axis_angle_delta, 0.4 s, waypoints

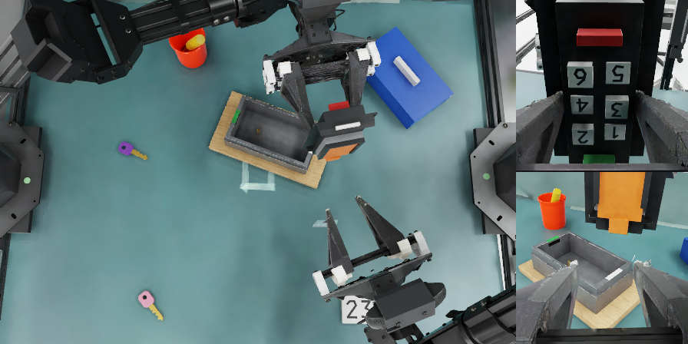R -71 -123 153, 93 36 -6, 37 -93 6, 38. L 40 -100 205, -98 -19 -2, -20 98 2, 48. Camera -149 -7 769, 21 1 -98, 0 -100 -1

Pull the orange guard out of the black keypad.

right position: 1.9 1.2 0.4; rotation: 0.73 -0.29 -0.61 6.0; gripper: 3.9
left position: -0.1 -0.3 -0.6; rotation: -0.09 1.00 -0.03 2.5; gripper: 0.4
